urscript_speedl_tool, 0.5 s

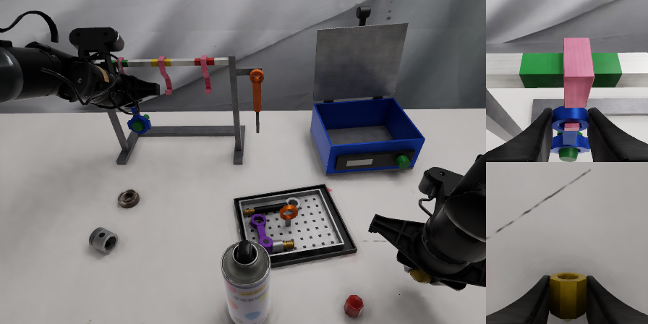R 232 429 231, 14 97 21, 81 1 -58, 26. L -241 323 556, 3 62 79, 100 0 -4, 28. Camera 480, -3 68 73, 100 5 0

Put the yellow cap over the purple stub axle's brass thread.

speedl(in_tool([0.000, 0.000, 0.000, 0.00, 0.00, 0.00]), a=5) # right
rq_move(217) # right
speedl(in_tool([0.001, 0.001, 0.000, 0.00, 0.00, 0.01]), a=5) # left
rq_move(132) # left
